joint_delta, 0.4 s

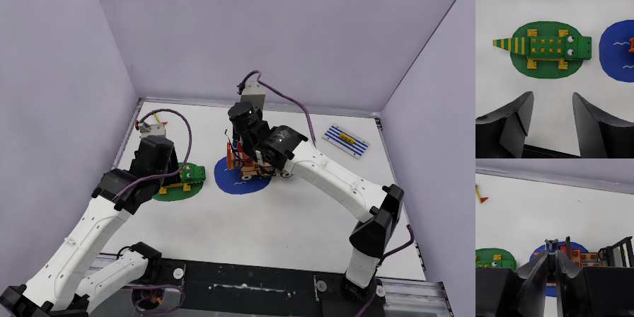R joints 55 108 110 -32 41 21, 372 56 322, 91 16 -38, 16 -99 -3, 7. L joints -23 51 58 -52 -25 -26, 235 271 239, 74 15 -65, 22 -97 4, 50. Camera -135 50 882, 56 2 -83, 7 -100 3

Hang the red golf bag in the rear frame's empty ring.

R523528485497577572493 L500500500500500500501
